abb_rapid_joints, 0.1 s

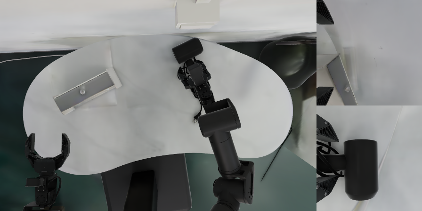R joints -17 -36 9 -99 -30 70 11, 535 -326 36, 52 16 -84, 30 -95 0, 65. L joints 46 15 7 -148 12 22 0, 374 235 207, 96 -12 -25, -13 -99 -4, 108. Camera 570 -206 1166, -16 3 -99, -12 -99 -1
T_ROB_R: MoveAbsJ [-17.0,-36.2,9.0,-98.8,-30.3,70.2,10.5], vmax, fine, tool0;
T_ROB_R: g_MoveTo 64.6;
T_ROB_L: MoveAbsJ [46.1,14.8,6.7,-148.4,12.0,22.5,0.4], vmax, fine, tool0;
T_ROB_L: g_MoveTo 108.0;

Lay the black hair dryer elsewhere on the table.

T_ROB_R: MoveAbsJ [-16.9,-36.7,7.7,-100.9,-31.1,72.4,10.4], vmax, fine, tool0;
T_ROB_R: g_MoveTo 23.5;
